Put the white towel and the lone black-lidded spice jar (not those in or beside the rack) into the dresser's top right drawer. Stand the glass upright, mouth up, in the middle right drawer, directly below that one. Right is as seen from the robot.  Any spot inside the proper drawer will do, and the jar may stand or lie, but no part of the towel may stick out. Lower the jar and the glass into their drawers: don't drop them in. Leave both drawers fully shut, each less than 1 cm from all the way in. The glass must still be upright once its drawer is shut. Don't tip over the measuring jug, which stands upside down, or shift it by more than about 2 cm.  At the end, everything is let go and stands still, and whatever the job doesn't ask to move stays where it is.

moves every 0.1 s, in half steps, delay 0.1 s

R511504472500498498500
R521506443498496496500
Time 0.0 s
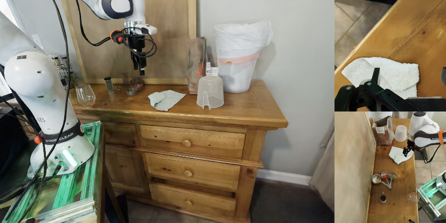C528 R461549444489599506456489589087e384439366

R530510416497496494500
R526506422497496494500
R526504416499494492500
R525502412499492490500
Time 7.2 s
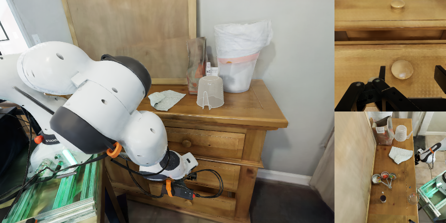C528 R505677397516585550405500530072e466531325

hold
hold
hold
hold
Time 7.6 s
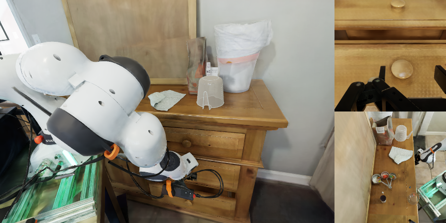C528 R505677397516585551405500530072e465531324

hold
R508516519
R515532538
R523548556
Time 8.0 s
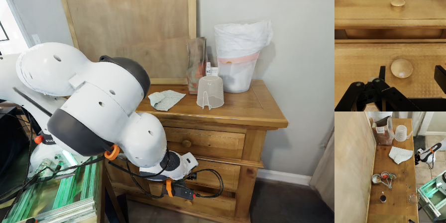C528 R506677398516585551404500530072e465532325

R526560565
R529568569
R531570567
R526554545496506502500
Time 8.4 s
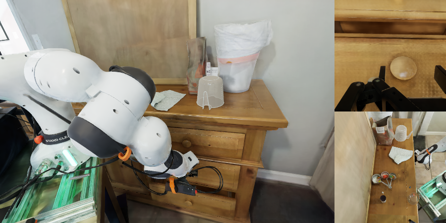C528 R508684407515584552404501527072e468539331

R519536524496506502500
R513522506496506502500
R510512497496506502500
R507508495499506504460
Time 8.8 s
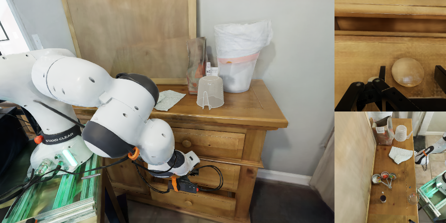C528 R510689412516584552404501527072e469544337

R503506496499506504460
R502504500499504504460
R500502502498502502460
R499502504498502502460
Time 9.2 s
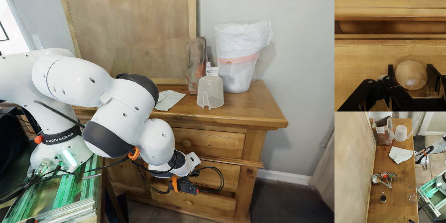C528 R511689411516584551404500529047e469544337

R502500502498502500460
R502500502498502500460
R502500500498502500460
hold
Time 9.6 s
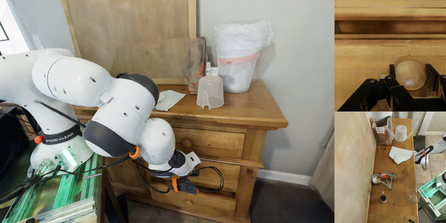C528 R511689412515585551404500529047e469544337

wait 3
R495500478
R488500455
R479500428
R469500399
R468500391
R462500376
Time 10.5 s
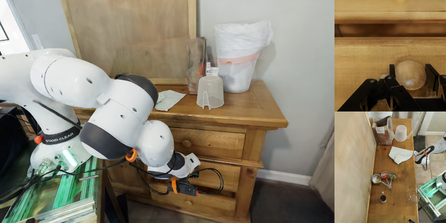C528 R509689407516584551404500529047e467544333

R461500368
R462500372
R461500370
R461500368
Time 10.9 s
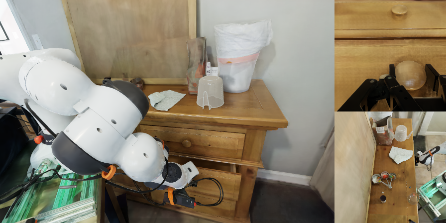C528 R506689395516584552405500530047e461543323

R462500376
R462500374
R462500372
R464500377
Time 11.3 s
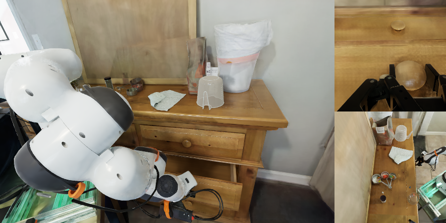C528 R501689381516584552405499530047e451542313

R462500374
R462500372
R464500377
R464500376
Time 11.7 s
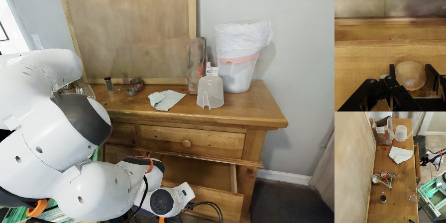C528 R496689367516584552405499531047e441541305

R465500379
R471500399
R475500410
R478502420
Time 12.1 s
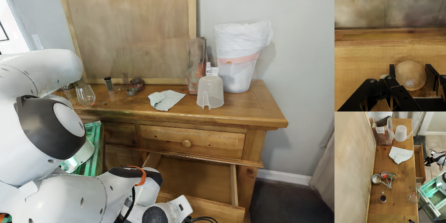C528 R492689354516584551405499531047e433539299

R484502438
R485502441e472490485
R485502443e474490487
R487502447
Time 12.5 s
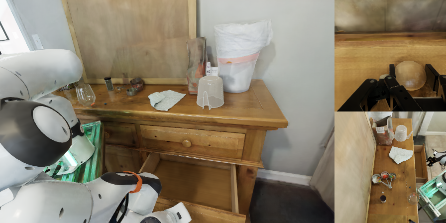C528 R491689349515584552405499531047e429539298

R491502461
R495502472
R498502482
R500502488
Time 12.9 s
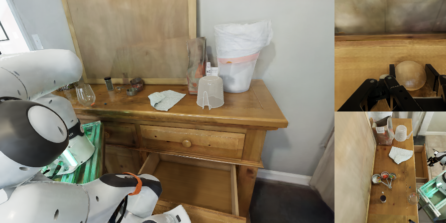C528 R490689348515584551405499531047e428538297

R501502494
R502502498
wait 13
R502502498498498496523
R502502498498498496523
R502502498498498496523
R502500498498498496516
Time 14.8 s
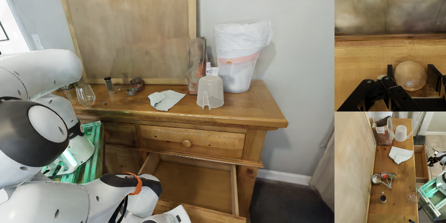C528 R491689348515584551405499531057e429538297

R498500498498498498508
R496500499
R494500499
R496498499
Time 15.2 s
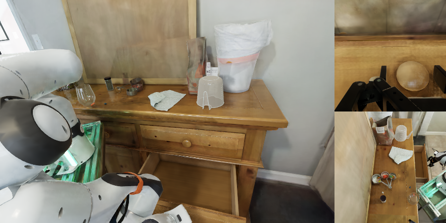C528 R491690347516585551405500531069e429538298

R496498499
hold
hold
R498496500
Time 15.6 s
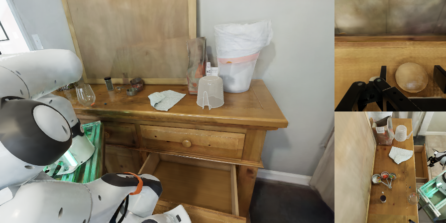C528 R491690347516585550405500530069e430537297

R493452489498500500500
R487408475496500501500
R483368480483500506500
R480340486470500514500
R476326505458500519500
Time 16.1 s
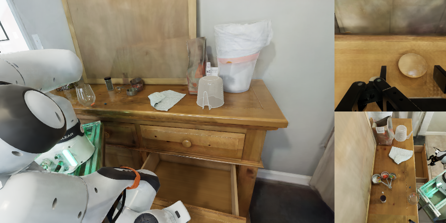C528 R491679344518587545405504531069e436524300

R480320517451498524500
R488360516460498521500
R492356517462500519500
R488354514462502517500
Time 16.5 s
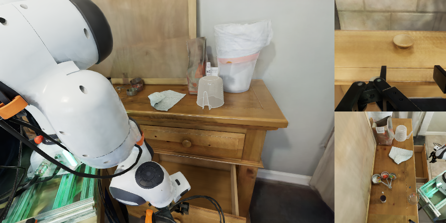C528 R491659348509596526404502528069e455496319

R478346515462504515500
R477334525464504515500
R481326539469504512505
R477326545475506511505
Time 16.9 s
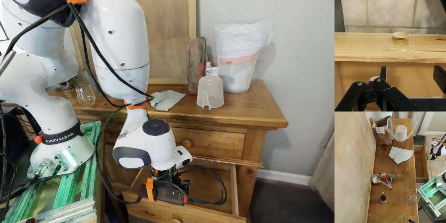C528 R491639350504600508404502527071e459473345

R474328550481506510500
R472330550487506508500
R470334552491506507500
R471334554495506505500
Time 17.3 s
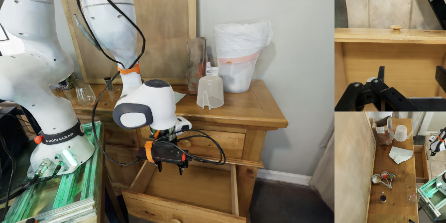C528 R491619358501600500404501528075e446454361

R473336558497504504500
R476336562
R475336560
R477338557
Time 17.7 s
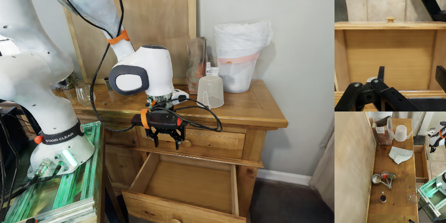C528 R490594368500600500405500530075e418441370

R473342560
R472348562
R464364569
R461374575
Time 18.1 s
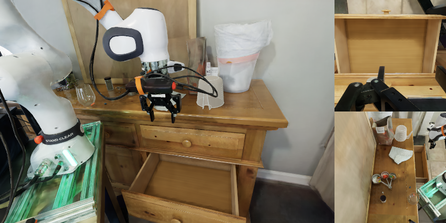C528 R487573378500600500404500528075e393439375

R454392582498504500505
R447406589498504500505
R442428586
R442444582496504501500
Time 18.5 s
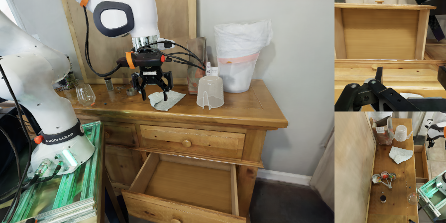C528 R480559392500600501404500527080e375442375

R445458571496506501500
R442472568496506501500
R438480568496506501500e447524478
R436484569494506501500e453522476
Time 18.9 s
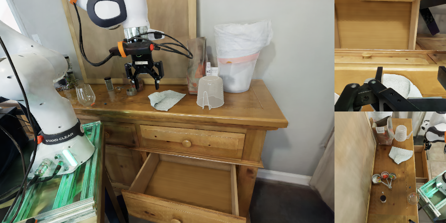C528 R473555404500600502404500527080e366445373

R450488551494506501500
R448488551494506501500
R446488553496506501500
R439488562496504501500
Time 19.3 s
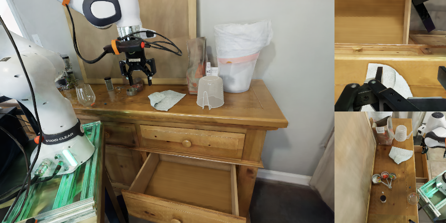C528 R465554414500600502404499528080e361447370

R451488546494504501500
R447488547494504499500
R442488550494506501500
R433488559496506501500
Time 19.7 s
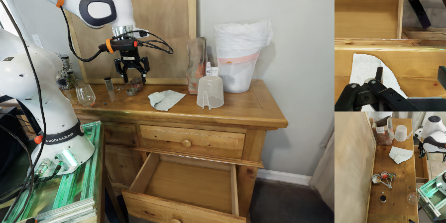C528 R459553422500600502404499527080e359449368

R447490543494506501500
R443488543494504499500
R437488544494506499500
R428488553496506501500
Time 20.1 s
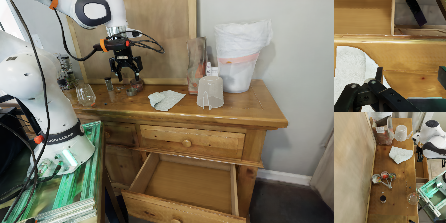C528 R451553430500600502404499528080e356451365

R444488539494504501500
R440488538494504499500
R432488539494504501500
R421488546494504501500
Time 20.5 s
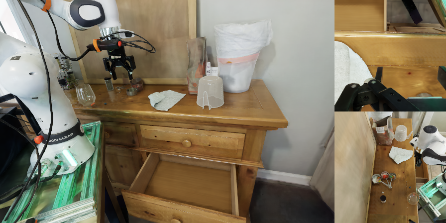C528 R442553436500600502404499528080e354452362

R438488534494504499500
R433490531496504499505
R427492529496506499505
R413492533494506501500
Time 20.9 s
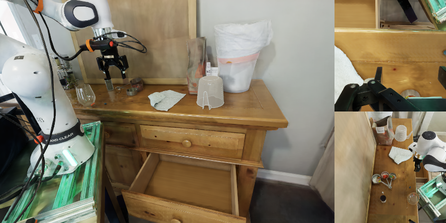C528 R431553443500600502404499528085e351455358

R433492525494504499500
R428492523494504499500
R422494522494504499500
R408496526494506499500
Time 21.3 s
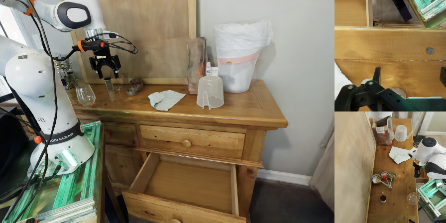C528 R422553447500600502404499527085e350457354

R426494519494504499500
R424494520494504499500
R418494520494504499500
R408496524494506499500
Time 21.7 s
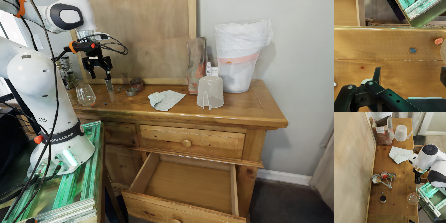C528 R411553450499600502404499527085e349459350

R424496520494504499500
R422502518494504499500
R418506520494504499500
R412510521494504499500
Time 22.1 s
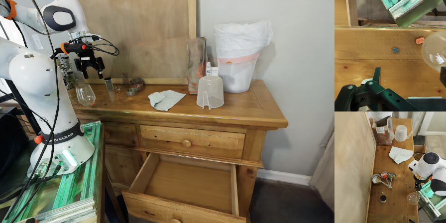C528 R398554454499600503404499528085e349460347

R426508517494504499500
R432512517494504499500
R441514515494504499500
R445516515494504499500
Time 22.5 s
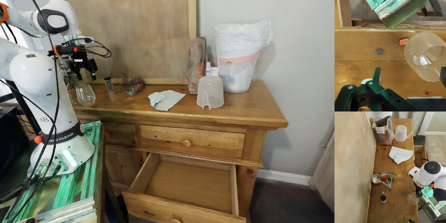C528 R390555456500600502404499528085e348461346

R451514514494504499500
R456514516496504501500
R460512515
R464512515
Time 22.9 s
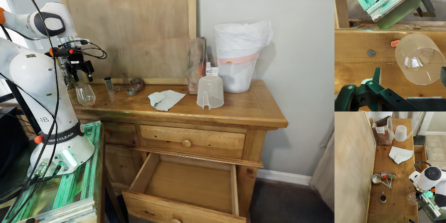C528 R384557458501600502404500528085e347462346

R465512512494504501500
R465512512494502501500
R463512513
R469510512e501492520
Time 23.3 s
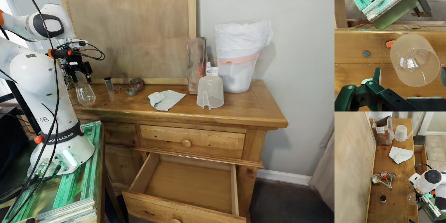C528 R382558458501600502404500528085e347462346

R473506511e500492518
R479504511
R485504508496504501500
R485504508496504501500
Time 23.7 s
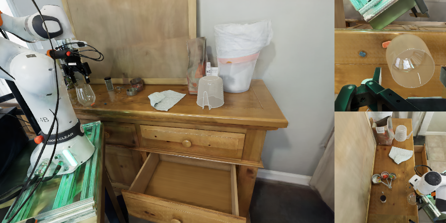C528 R380559459501600502404500528085e347462347

R487504508496504501500
R489502507
R493502507
R496500502
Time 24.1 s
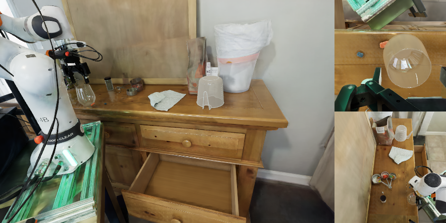C528 R379559459501600501404501529085e347461347

hold
hold
R501500496
R501500496
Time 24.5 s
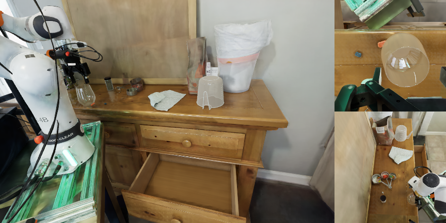C528 R378559460500600501404500530085e347461349

R501498496
R501498496
R501498496
R504498498
R504498498
R504528499
R504558499
R506560501
R504558503
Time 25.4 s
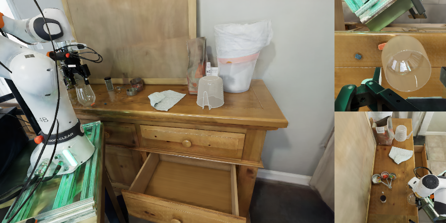C528 R378564459502600499404502529085e347460350

R503548506
R499534508505502505500
R499522508505500505500
R501514508504500503500
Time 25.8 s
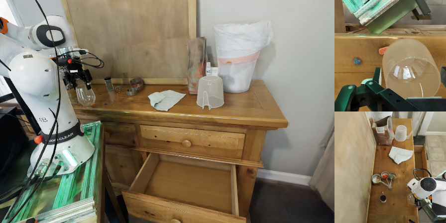C528 R379568459502600498404502530085e347459353

R501510508504500503500
R501510508504500503460
R501510508504500503460
R501510506504500503460
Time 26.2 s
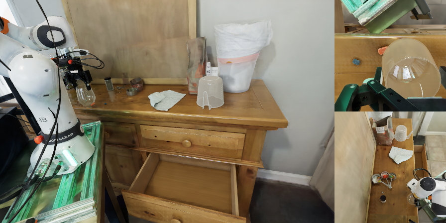C528 R379568460501600499405502530077e347459353

R500510502502498502460
R500510498500498502460
R499510496500498502460
R499510494
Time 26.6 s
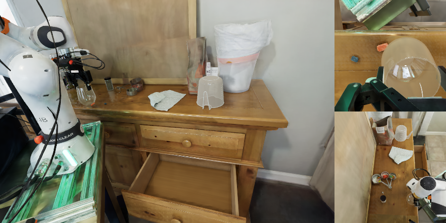C528 R379568461501600501405501530077e348459354

R499510494
R499510492
R499510492
R499508492
R499506492
R499456492
R499408492
R499408492
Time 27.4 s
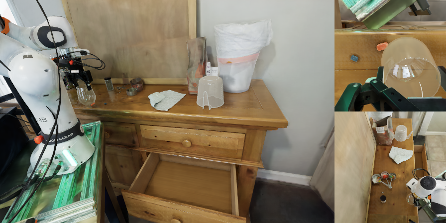C528 R379568461500600501405499530077e348459353

R499420496
R499446494499498494490
R503462490499498492490
R505466489499498492490
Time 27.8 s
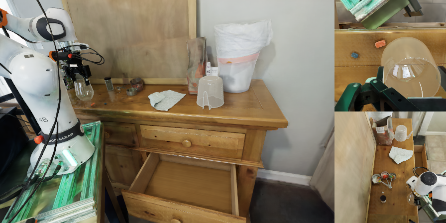C528 R378561461497600500404497529077e348459351

R503470494499500492490
R499478496
R500488498
hold
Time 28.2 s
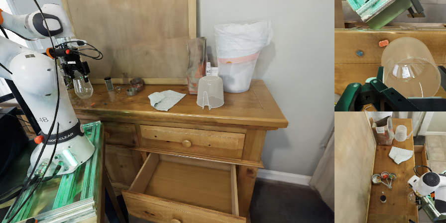C528 R379557460501600500404501529077e347461348

hold
R500504500
R500504500
R500504500
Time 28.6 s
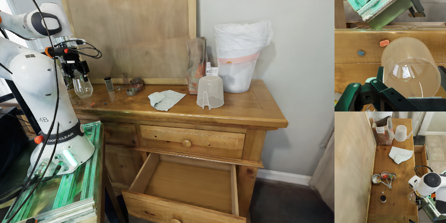C528 R379556460501600500404501529077e347461348

R500504500
R500504500
R500504500
R500504500
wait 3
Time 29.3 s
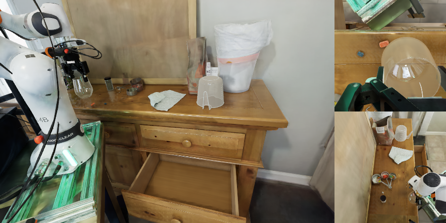C528 R378557460500600500404500529077e347461348

hold
hold
hold
R530492494
R557482485
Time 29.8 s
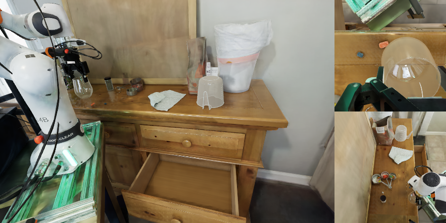C528 R379557459500600499405501530077e348460348

R580474478
R562480480
R563486476
R569494471
